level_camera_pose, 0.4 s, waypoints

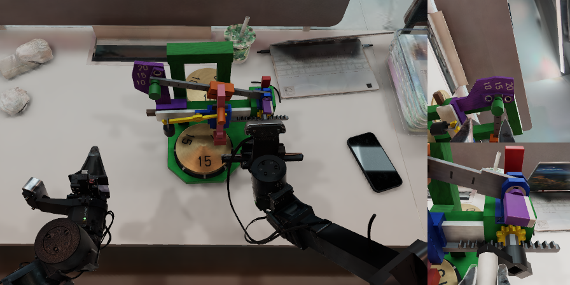R 104 692 403, -4 25 97, 100 1 4, 15. L -206 577 284, -5 3 100, 20 -98 4, 19. Camera 862, 1 88 48, 100 -1 0
R526673351496525597600501504015 L448644321495503600520402504019

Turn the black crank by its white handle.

R524676351496526597600500504000 L448644321495503600520402504018
